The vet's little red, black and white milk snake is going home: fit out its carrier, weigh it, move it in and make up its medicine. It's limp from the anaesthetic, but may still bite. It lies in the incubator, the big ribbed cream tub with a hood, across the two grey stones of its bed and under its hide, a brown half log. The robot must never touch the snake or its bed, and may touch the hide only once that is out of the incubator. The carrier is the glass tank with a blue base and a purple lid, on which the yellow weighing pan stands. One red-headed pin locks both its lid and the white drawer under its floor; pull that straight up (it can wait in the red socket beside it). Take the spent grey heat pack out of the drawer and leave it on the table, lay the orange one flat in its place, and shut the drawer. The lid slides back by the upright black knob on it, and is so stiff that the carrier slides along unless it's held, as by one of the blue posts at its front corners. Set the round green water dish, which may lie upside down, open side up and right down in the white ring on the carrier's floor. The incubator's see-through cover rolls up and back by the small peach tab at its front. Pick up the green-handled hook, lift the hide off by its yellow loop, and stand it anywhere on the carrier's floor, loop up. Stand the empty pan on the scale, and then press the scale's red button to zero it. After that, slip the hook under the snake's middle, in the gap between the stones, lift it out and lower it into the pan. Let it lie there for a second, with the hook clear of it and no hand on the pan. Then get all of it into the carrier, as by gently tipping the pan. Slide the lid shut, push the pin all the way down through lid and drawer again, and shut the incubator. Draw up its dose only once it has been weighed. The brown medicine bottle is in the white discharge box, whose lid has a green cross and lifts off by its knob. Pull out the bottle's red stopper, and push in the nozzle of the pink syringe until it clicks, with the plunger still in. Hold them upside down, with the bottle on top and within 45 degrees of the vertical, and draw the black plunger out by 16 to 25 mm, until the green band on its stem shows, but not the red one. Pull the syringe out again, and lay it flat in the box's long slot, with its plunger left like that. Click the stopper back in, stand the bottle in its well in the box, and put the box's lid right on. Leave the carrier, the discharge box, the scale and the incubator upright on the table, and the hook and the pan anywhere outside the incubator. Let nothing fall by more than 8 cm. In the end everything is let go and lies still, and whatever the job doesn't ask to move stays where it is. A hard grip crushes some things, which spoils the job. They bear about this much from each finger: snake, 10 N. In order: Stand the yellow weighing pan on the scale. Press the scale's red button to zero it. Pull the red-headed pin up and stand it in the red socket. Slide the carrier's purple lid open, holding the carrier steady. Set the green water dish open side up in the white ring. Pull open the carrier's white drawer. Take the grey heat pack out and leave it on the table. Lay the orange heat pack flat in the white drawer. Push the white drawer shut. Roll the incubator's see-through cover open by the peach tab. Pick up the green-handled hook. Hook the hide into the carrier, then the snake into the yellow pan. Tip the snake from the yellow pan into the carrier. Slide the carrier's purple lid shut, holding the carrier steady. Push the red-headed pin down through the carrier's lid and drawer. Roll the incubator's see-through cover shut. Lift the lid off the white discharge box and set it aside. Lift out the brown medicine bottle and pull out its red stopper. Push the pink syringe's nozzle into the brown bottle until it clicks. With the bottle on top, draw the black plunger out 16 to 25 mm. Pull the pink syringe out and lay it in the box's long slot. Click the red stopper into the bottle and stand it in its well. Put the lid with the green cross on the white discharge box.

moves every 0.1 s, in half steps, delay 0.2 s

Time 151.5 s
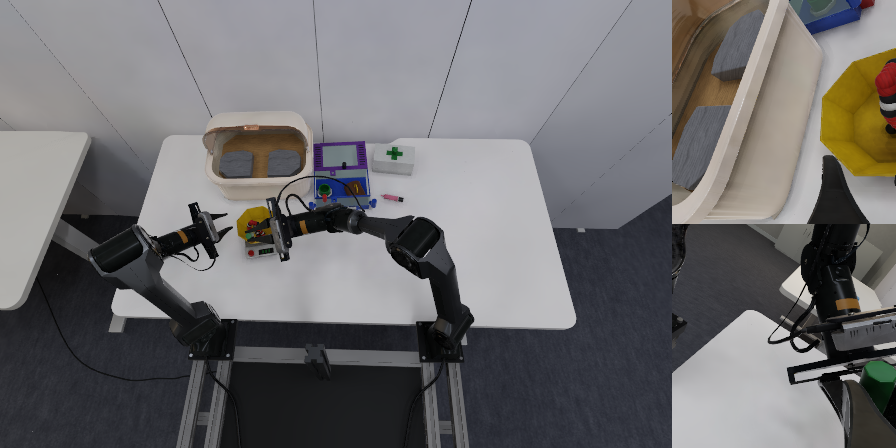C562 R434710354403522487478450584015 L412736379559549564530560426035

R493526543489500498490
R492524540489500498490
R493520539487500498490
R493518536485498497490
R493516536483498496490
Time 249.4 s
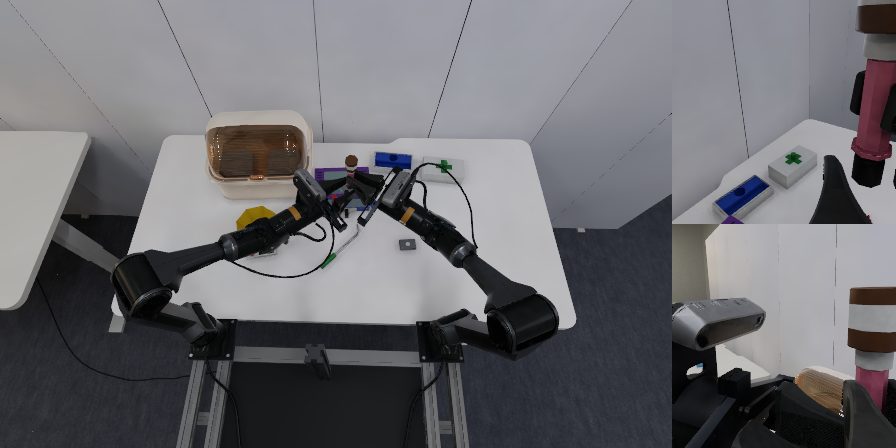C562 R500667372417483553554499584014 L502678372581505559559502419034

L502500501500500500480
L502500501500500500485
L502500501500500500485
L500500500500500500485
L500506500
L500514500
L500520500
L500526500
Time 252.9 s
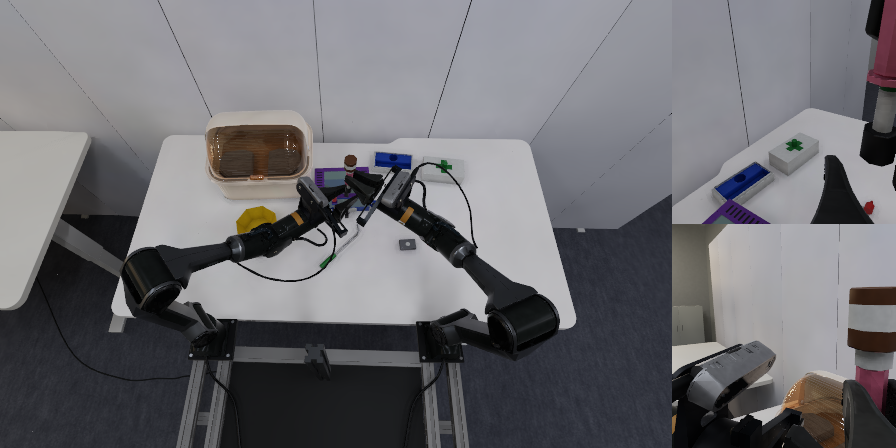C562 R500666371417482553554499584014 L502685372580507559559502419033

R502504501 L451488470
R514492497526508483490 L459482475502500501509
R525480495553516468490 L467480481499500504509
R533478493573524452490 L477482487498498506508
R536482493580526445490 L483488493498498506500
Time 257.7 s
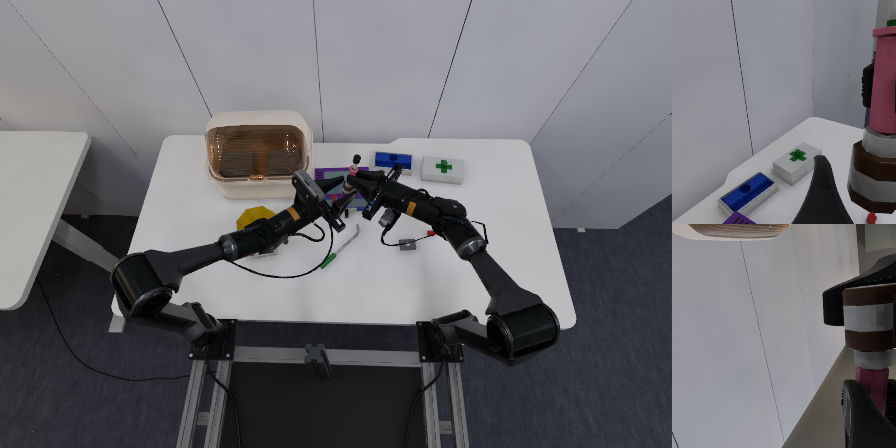C562 R500668371413504549451485414014 L501679372580506560560503420045

L508500496
L507500497503502499460
L504502498501502498460
L501500498501502498469
L499500502500500500475
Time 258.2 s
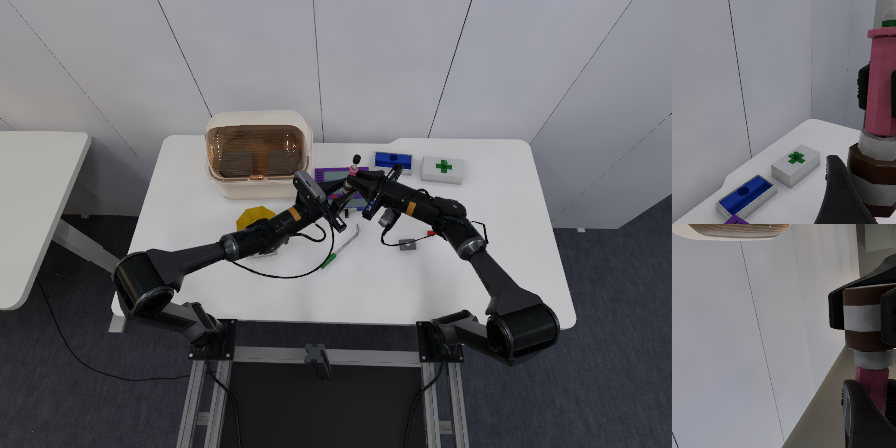C562 R500668371413504549451485414014 L502679372580505559559503419028

L499502502500500500475
L499502502500500500475
hold
hold
R504486501
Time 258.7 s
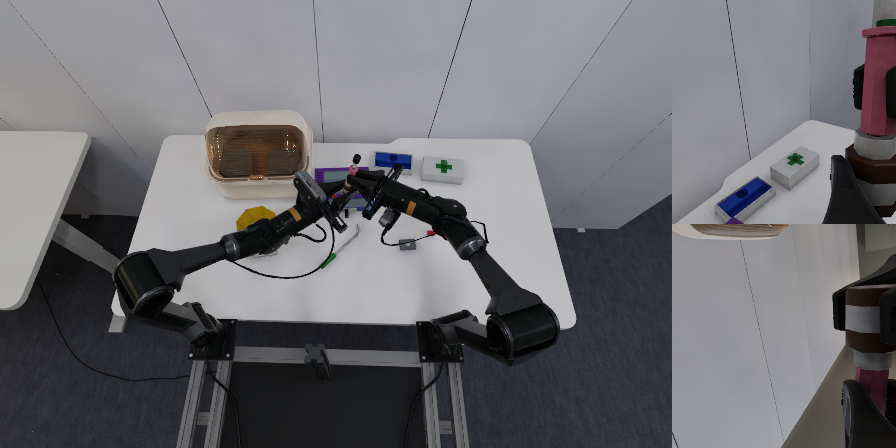C562 R500668371413503549451486414014 L502679372581504559559503419026

R508470503
R509458504
R512448503502502501490 L500504500
R512448503 L500510500
R513450502504504505490 L498516499497500505490
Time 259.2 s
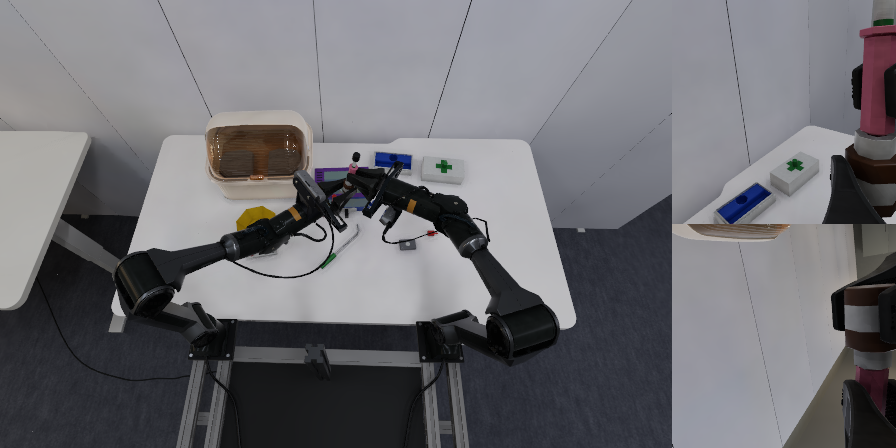C562 R500666371413506548451485414014 L502677372581502559559503419026

R512456501504504505490 L498520499496500507490
R512460501506504506490 L498520499496500507490
R509476501 L500506500
R509488501 L500490500
R509488501 L500488500
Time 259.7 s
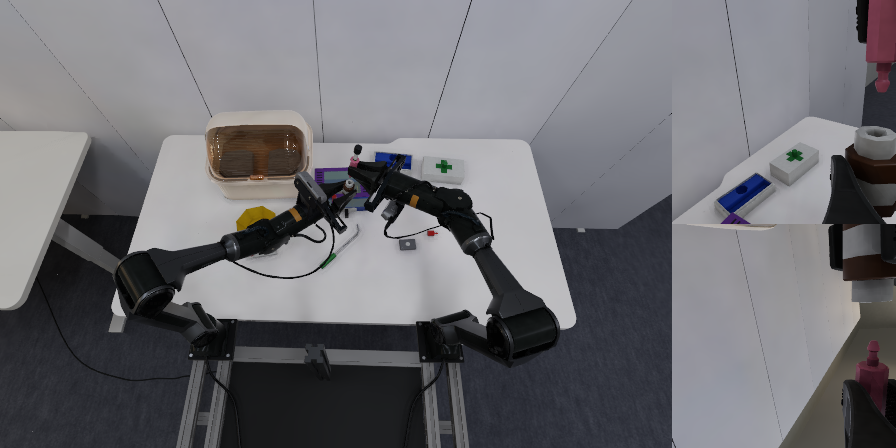C562 R501661372413505548452485414014 L502680372581506559559504419026

R509488501 L500488500
R507490500 L500490500
R504492501 L500490500
R502496501 L500490500
L500492500
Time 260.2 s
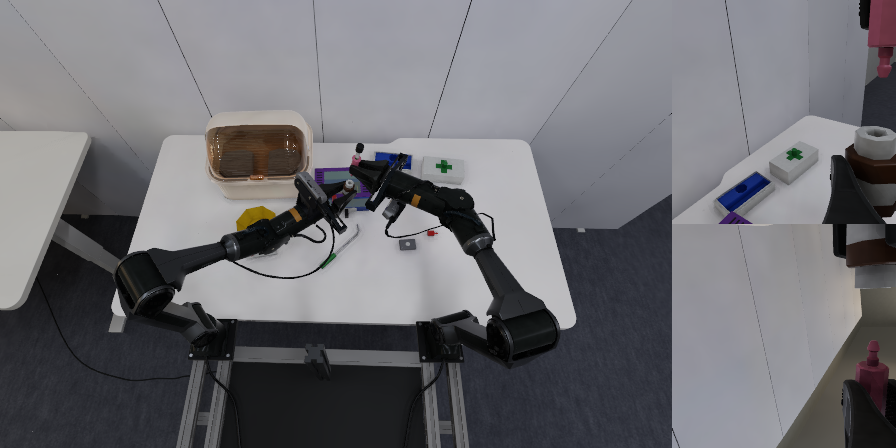C562 R502660372413504549451486414014 L502681372581506559559504419026

L500492500
L500494500
L500496500
L500496500
L500496500
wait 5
R505494525495508504490
R509490547492514509490
R520486585486526517490
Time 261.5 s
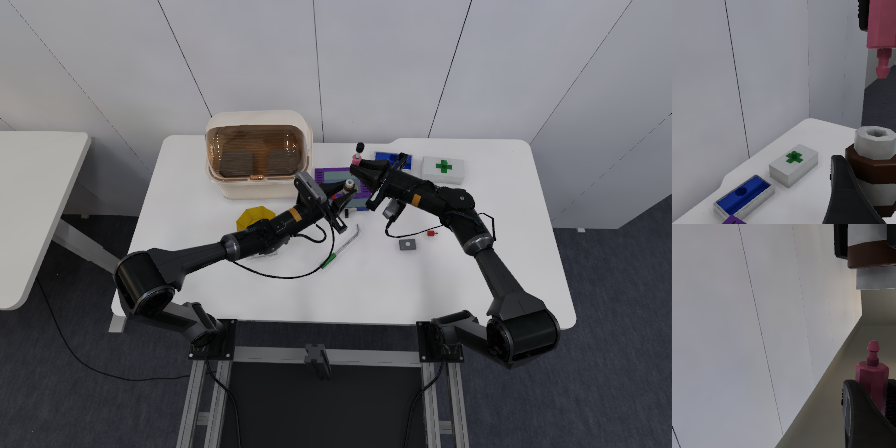C562 R502659372413503549451486414014 L502680372581505559558503419026

R528488617480534523490
R541492640474542528490
R549498650470546531490
R557510653466548533490
R561520654463548533490
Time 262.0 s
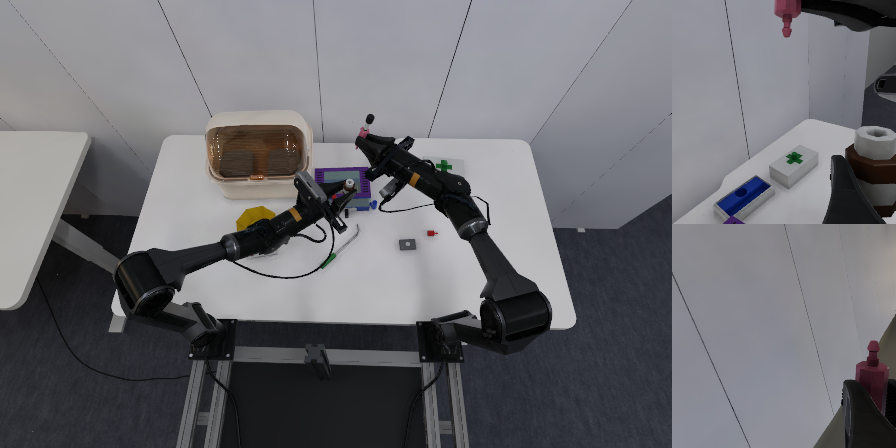C562 R507655390424498565438472427014 L502680372581505559559504419026

R566536647462548535490
R569548642461548534490
R570566633458548534490
R571578629457548536490
R569592616454548537490
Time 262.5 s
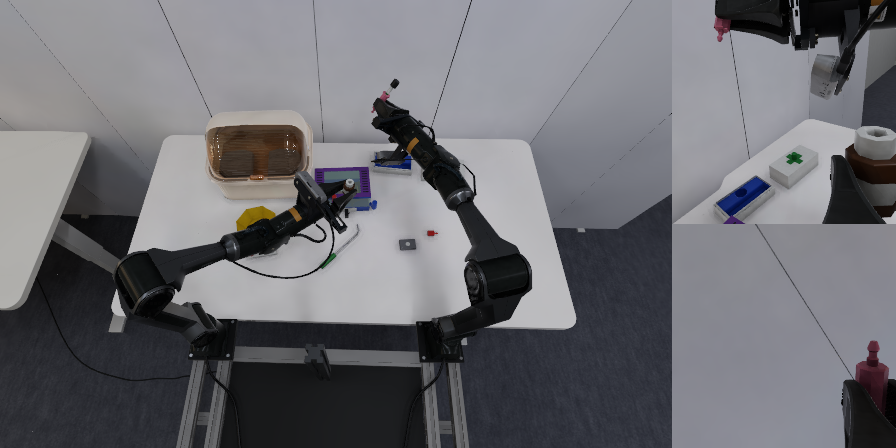C562 R521660423454504589427441465014 L502680372581505559559504419026

R569604609454546537490
R565618594452544536490
R562628584451544534490
R552638570450542536490
R545644559450542536490
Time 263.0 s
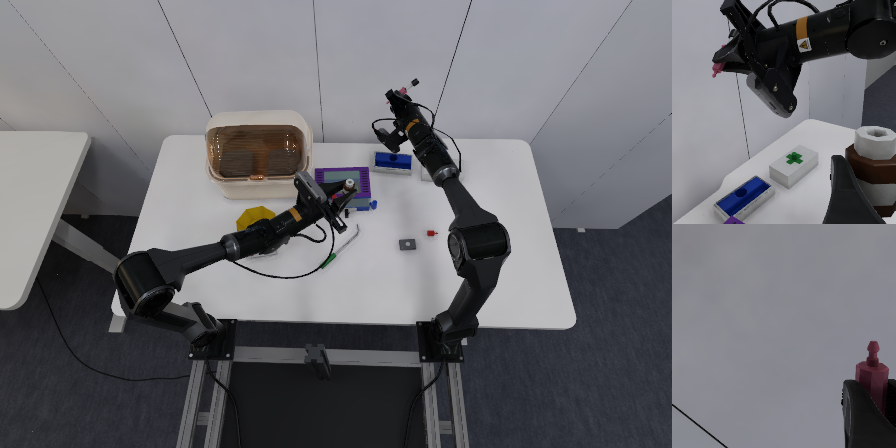C562 R534680444481526595440421510014 L502680372581505559559504419026

R538652544448540538490
R531658533447538537490
R521662519444536537490
R512664508444534537490
R499666494444532537490
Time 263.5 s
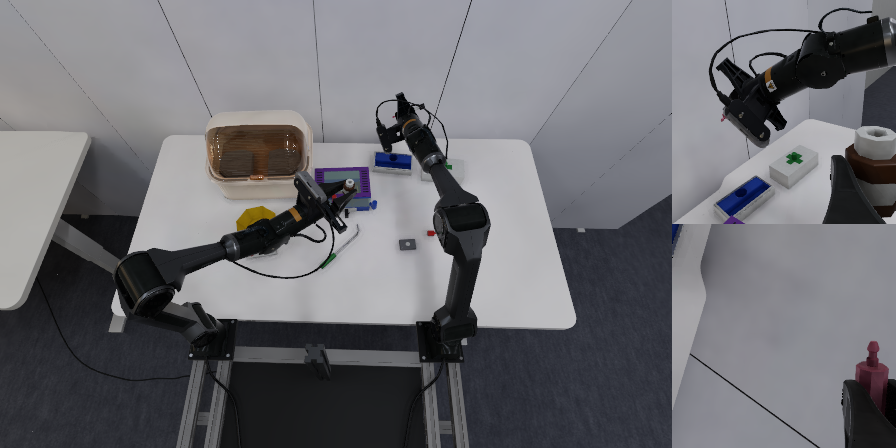C562 R542706453497553585465420549014 L502680372581505559558504419026

R491666484443530539490
R483654474445528536490
R479640470448524535490
R478608471458518527490
R481580475467512521490
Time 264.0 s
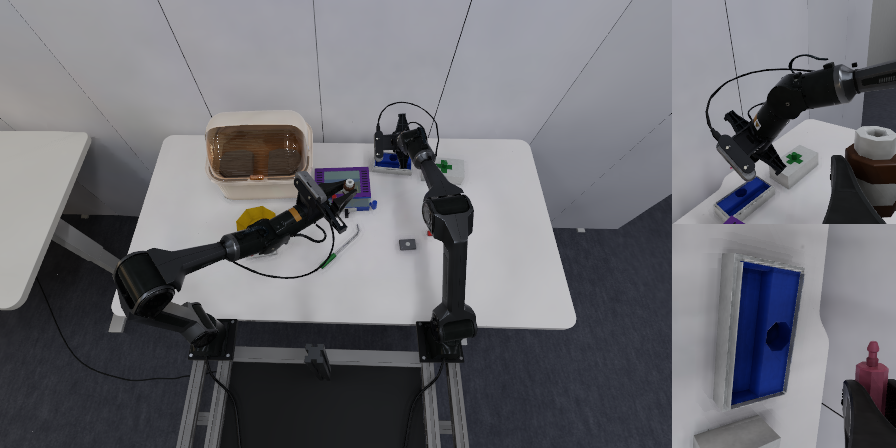C562 R541740450496582557500443582014 L502680372581505559558504419026

R485552483479508513490
R491534489487506508490
R494522494494504506490
R498514496
R498512496
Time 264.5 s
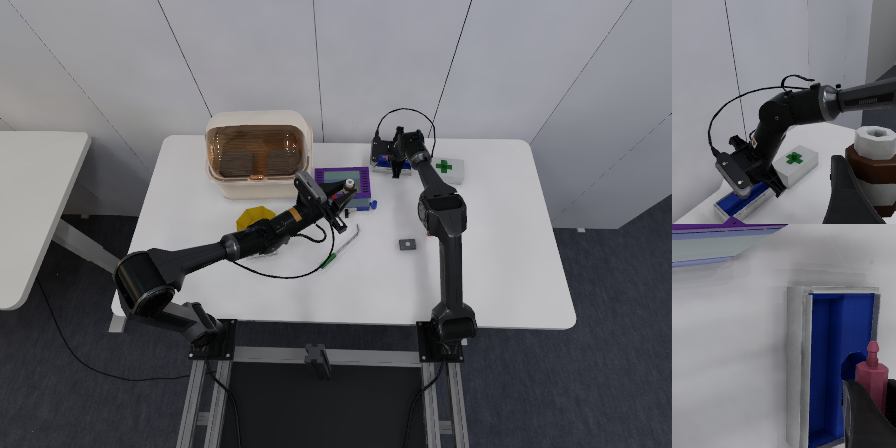C562 R539750446491589545510456589014 L502680372581505559558504419026

R499512497
R499512497
R499512497
R499512497
R499510497
R499508497
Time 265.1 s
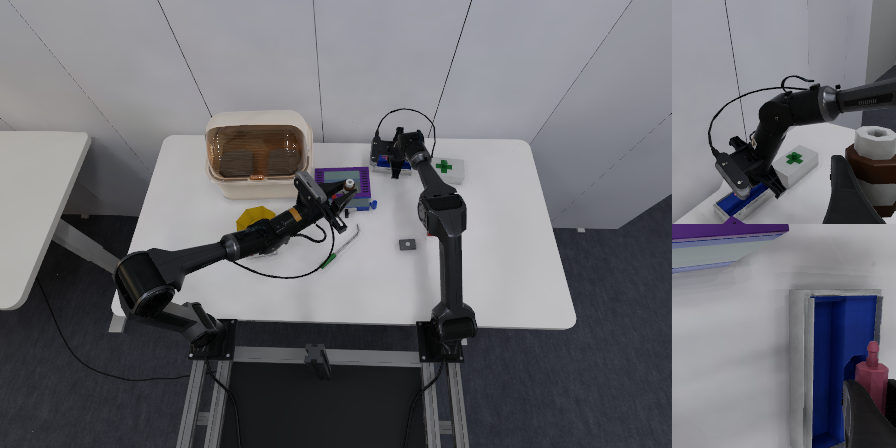C562 R538750446491589544511456589014 L502680372581505559558504419026

R500504500
hold
hold
hold
hold
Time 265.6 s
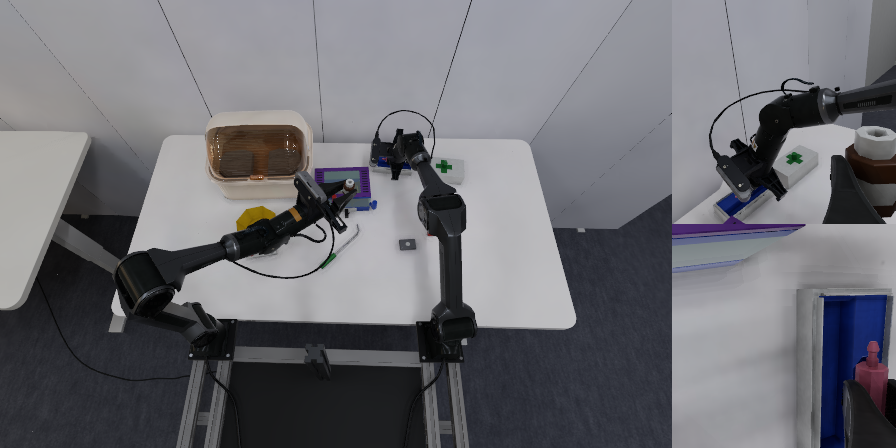C562 R538752446491590543511458590014 L502680372581505559558504419026

R497518512
R494540523
R493548524
R494542523
R497528519
R498516518
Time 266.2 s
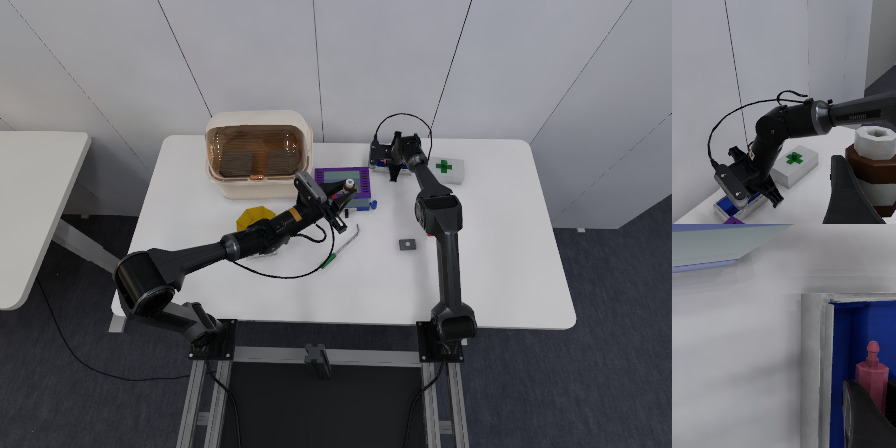C562 R538758448491590543511458590014 L502680372581505559558504419026

R498506511
R498500506
R501496503
R499494502
R499494502
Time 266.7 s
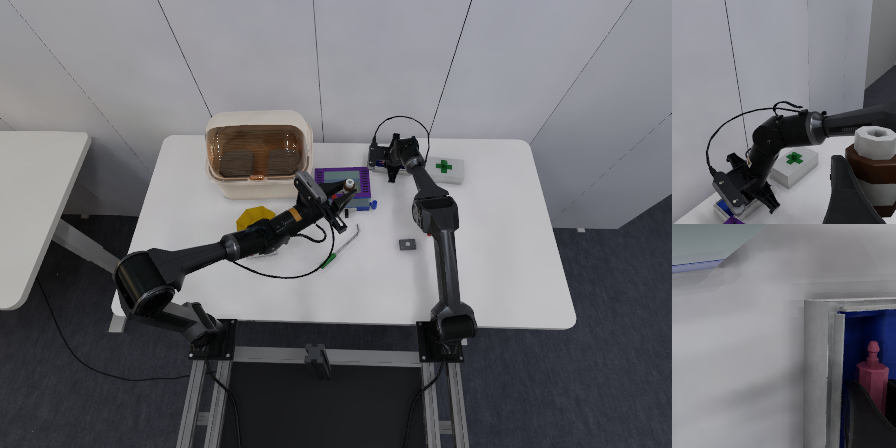C562 R537762450491590543511458590014 L502680372581505559558504419026

R499494502
R501494503
R502496501
hold
hold
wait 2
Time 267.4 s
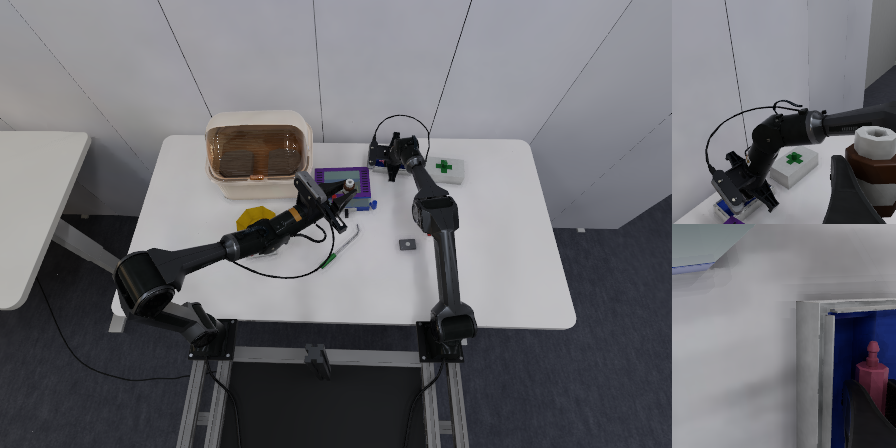C562 R537761451490589544511457589014 L502680372581505559558504419026

hold
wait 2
R500500500500500500514
R500500500500500500507
R500500500500500500505
hold
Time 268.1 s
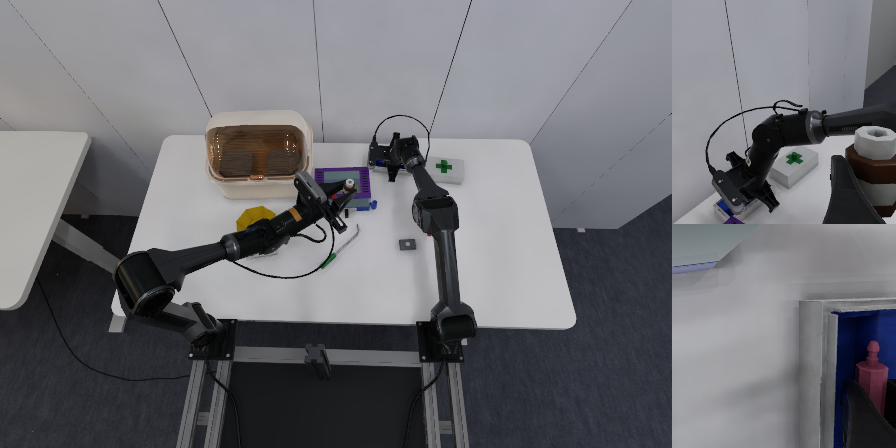C562 R537761451491589544511457590023 L502680372581505559558504419026

hold
hold
hold
R502478487
R505456474499500497500
R508452455496500492500
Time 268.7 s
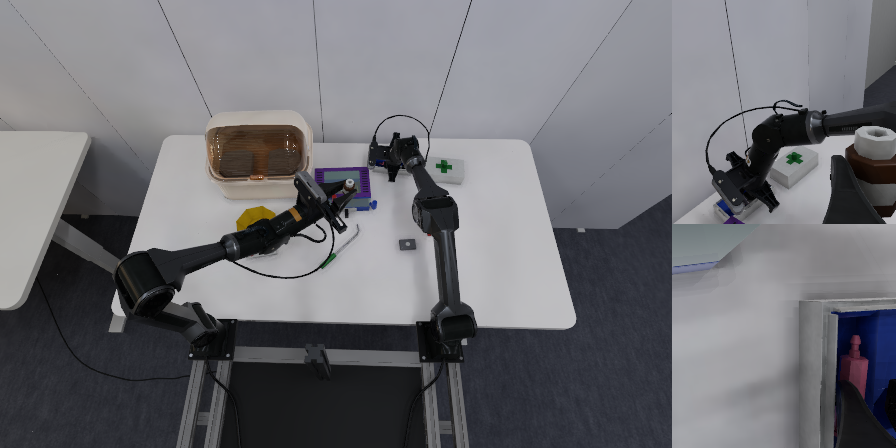C562 R537761450491590543511458590022 L502680372581505559558504419026

R513454444494500487500
R525472418488500475500
R531484396482500466500
R542494369477500458505
R551498354475500455505
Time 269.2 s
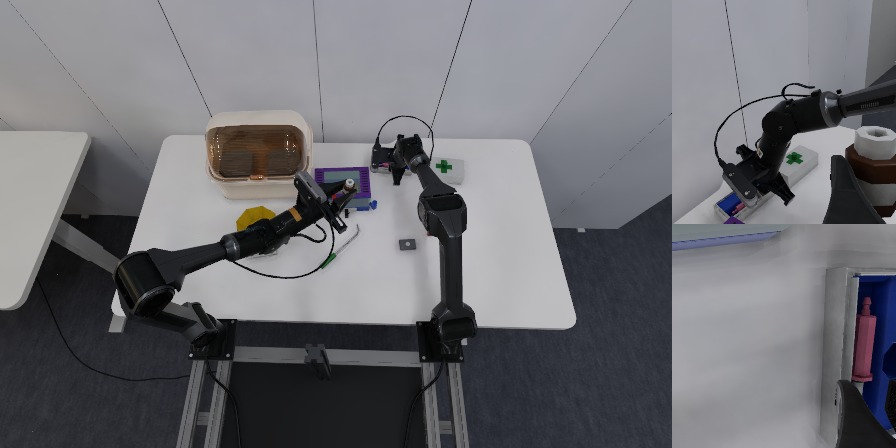C562 R541755439498592538509462592022 L502680372581505559558504419026

R559502347473500451505
R563504347474500449500
R565508349472500448505
R565508349472500448500
R555508366474500449500
